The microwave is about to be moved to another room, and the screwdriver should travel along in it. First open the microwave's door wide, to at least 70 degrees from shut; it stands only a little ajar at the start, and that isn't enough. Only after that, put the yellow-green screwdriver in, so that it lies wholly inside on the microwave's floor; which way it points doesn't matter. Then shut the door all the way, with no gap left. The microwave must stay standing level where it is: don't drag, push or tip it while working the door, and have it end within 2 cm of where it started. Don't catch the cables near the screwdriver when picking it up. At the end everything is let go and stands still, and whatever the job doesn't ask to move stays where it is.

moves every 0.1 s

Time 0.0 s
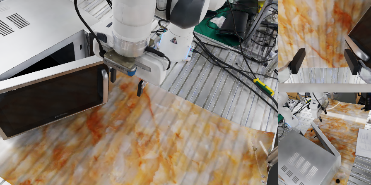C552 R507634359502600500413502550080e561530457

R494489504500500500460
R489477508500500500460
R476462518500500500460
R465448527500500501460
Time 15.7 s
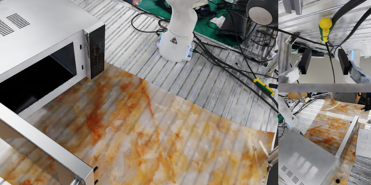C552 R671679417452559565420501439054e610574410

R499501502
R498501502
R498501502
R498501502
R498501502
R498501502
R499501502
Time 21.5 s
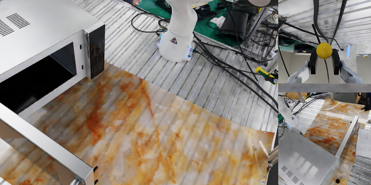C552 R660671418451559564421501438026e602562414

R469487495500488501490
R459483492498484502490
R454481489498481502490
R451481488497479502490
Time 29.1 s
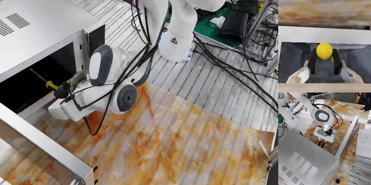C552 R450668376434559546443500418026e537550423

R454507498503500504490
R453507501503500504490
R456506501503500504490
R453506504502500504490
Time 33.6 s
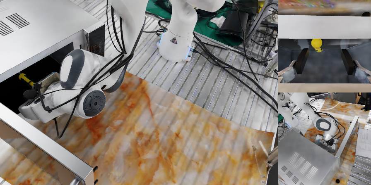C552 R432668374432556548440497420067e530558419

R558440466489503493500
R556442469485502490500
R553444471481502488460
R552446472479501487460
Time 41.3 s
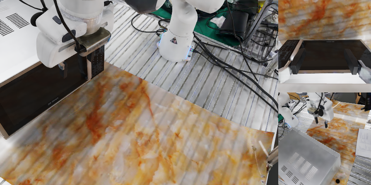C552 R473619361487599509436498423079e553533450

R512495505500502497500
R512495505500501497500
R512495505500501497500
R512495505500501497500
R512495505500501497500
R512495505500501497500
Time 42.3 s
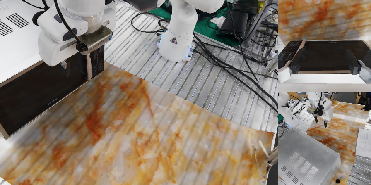C552 R475618362489599509435500424079e553533450

R505497502
R504499501
R504499501
R503499502
R503499502
R503499502
R503499502
R503499502
R502499502
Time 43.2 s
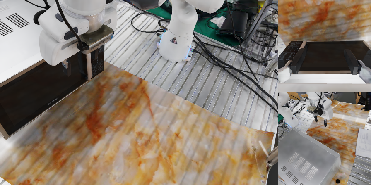C552 R476618362489599509435500424079e554533451

R501500502
R501501502
R500501502
R500501502
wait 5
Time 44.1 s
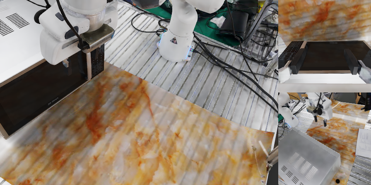C552 R476618363490599509435500424079e554532451

hold
hold
hold
hold
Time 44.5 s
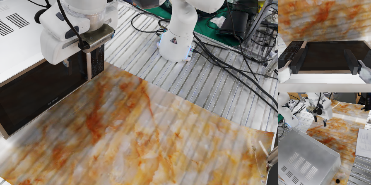C552 R476618363490599509435500424079e554532451

hold
hold
hold
hold
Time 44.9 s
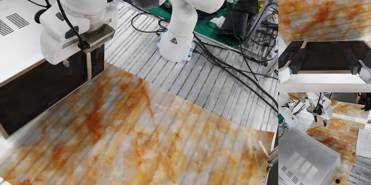C552 R476618363490599509435500424079e554532451

done
